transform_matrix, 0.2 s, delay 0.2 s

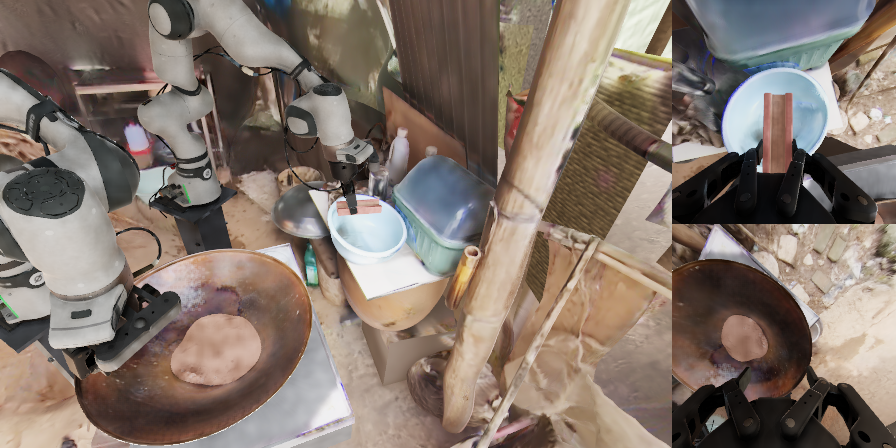R 524 -333 359, -16 1 -99, -3 -100 0, 89. L 626 311 288, 17 10 -98, 59 -81 2, 47. Camera 993 -462 907, -37 68 -63, 88 48 0
right matrix: 0.987 -0.029 -0.161 0.524 -0.028 -1.000 0.005 -0.333 -0.161 -0.001 -0.987 0.359; gripper: 0.089
left matrix: 0.792 0.586 0.171 0.626 0.577 -0.810 0.105 0.311 0.200 0.015 -0.980 0.288; gripper: 0.047

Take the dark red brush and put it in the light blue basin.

right matrix: 0.993 0.067 -0.093 0.502 0.066 -0.998 -0.006 -0.372 -0.093 0.000 -0.996 0.359
left matrix: 0.760 0.627 0.171 0.647 0.612 -0.779 0.140 0.321 0.221 -0.002 -0.975 0.207; gripper: 0.006
